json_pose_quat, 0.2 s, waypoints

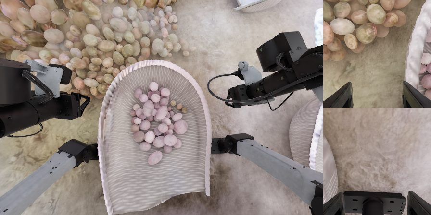R 173 -297 179, 5 -1 -100, 11 -99 2, 65. L 183 255 227, 51 -8 -85, -17 -99 -1, 50. Camera 53 1 573, 25 -4 -97, -4 -100 3
{"right": {"position": [0.173, -0.297, 0.179], "rotation": [0.007, 0.998, 0.057, 0.024], "gripper": 0.065}, "left": {"position": [0.183, 0.255, 0.227], "rotation": [0.019, 0.959, -0.081, 0.270], "gripper": 0.050}}

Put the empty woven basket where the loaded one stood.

{"right": {"position": [0.144, -0.350, 0.182], "rotation": [-0.036, 0.998, 0.044, 0.023]}, "left": {"rotation": [0.018, 0.959, -0.081, 0.269]}}
